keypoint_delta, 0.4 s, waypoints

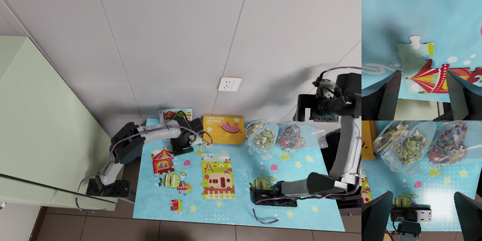R 511 677 371, 3 87 49, 100 -1 -4, 87. L -27 969 342, -1 100 -2, 23 -2 -97, 64. Camera 1001, 0 88 47, 100 -1 0

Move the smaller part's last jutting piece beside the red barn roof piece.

R500500500 L497504507500500498500499507
